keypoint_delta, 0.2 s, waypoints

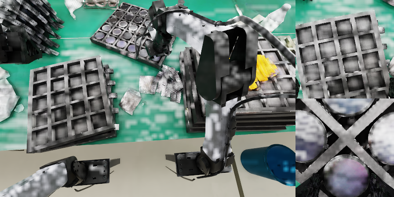R 55 500 434, -9 97 25, 94 0 33, 55. L -291 241 206, -3 87 49, 100 0 8, 94. Camera 547, 3 92 39, 100 -3 0

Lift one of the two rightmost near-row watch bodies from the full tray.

R501505500505501500496500497
